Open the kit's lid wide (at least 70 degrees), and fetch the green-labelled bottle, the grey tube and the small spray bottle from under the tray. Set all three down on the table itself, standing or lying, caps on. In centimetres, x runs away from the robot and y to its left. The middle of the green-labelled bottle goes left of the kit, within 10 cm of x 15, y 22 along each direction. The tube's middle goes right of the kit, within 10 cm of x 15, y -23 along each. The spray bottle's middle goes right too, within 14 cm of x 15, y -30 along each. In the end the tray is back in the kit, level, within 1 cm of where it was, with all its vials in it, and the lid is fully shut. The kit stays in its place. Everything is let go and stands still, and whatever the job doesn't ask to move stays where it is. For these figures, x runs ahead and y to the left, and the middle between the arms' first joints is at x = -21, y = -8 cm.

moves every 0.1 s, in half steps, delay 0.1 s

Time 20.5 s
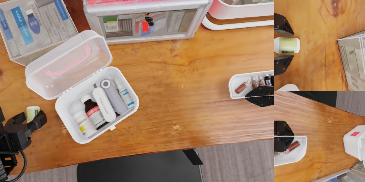C580 R582692280434575506489483598002e625622194 L413708268497587549599497512053e370600180

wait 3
L500480498
L500460498
L508422499499496494500
L517394496495494487500
L535392494491486471500
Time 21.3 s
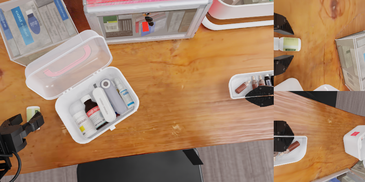C580 R582692280434575506489483598002e625622194 L414698266500589546599493513053e372600171

L549404491487480456500
L571422498486476462500
L588436504485474472500
L609466512491484491494
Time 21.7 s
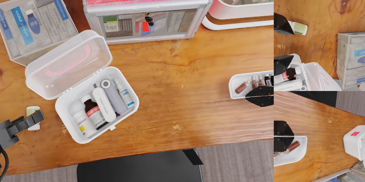C580 R582692280434575506489483598002e625622194 L427680264517591537590470532053e374600168

L612490524497490510494
L620504525496492516489
L614512528496492518491
L613518534496490520488e596482816
